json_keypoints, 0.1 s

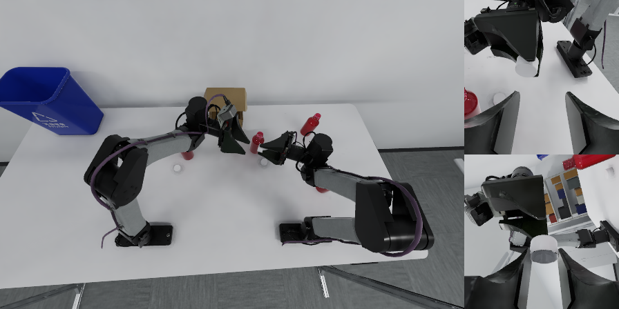R 281 -133 203, 38 92 -7, -36 8 -93, 31. L 288 -66 216, -35 -93 -1, -90 34 27, 54. Camera -1 1 728, 44 -3 -90, -1 -100 3
{"right": {"points": [234.7, -243.8, 210.9, 289.8, -135.3, 226.2, 271.4, -131.2, 179.2]}, "left": {"points": [330.3, 46.7, 216.9, 254.4, -53.0, 225.5, 321.2, -78.1, 205.7]}}

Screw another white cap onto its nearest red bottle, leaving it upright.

{"right": {"points": [231.2, -242.2, 218.7, 279.6, -132.0, 238.9, 268.2, -128.0, 196.3]}, "left": {"points": [329.5, 39.0, 212.5, 256.1, -62.5, 221.7, 323.3, -85.9, 200.7]}}
